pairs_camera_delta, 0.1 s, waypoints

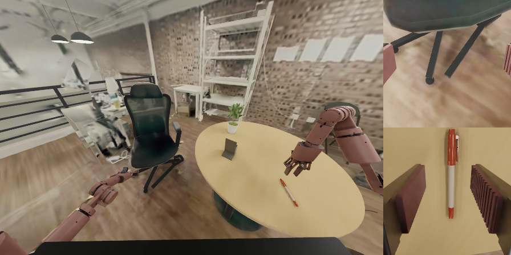R 529 241 568, 1 87 50, 99 6 -12, 37. L -450 340 824, -2 16 99, 100 1 2, 81. Base. Camera 611, 0 -86 -52

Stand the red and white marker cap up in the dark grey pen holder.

R: position x=+2 y=+9 z=+5 rotation rx=-2.3 ry=+0.1 rz=+0.2 grip=-1 | L: position x=+0 y=+0 z=+0 | base forward=+0 left=+0 turn_left=+0.0
